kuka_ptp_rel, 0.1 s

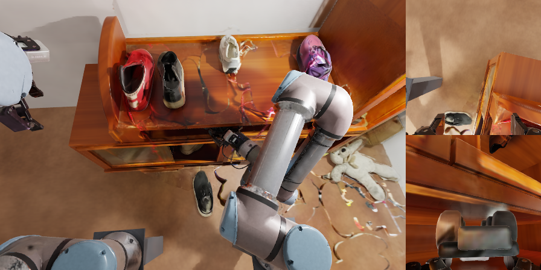R joints 59 -7 130 -269 -26 -31, 500 -113 573, 77 59 -24, -60 80 1, 72. L joints 83 -113 108 -85 -88 71, 340 351 991, -1 4 -100, 98 21 0, 87. Camera 66 -3 1420, 41 -5 -91, -7 -100 2

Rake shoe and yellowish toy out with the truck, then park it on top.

R: PTP_REL {A1 0.20, A2 0.23, A3 0.32, A4 -0.03, A5 0.41, A6 -0.68}
R: GRIP(32.2)
L: GRIP(87.6)
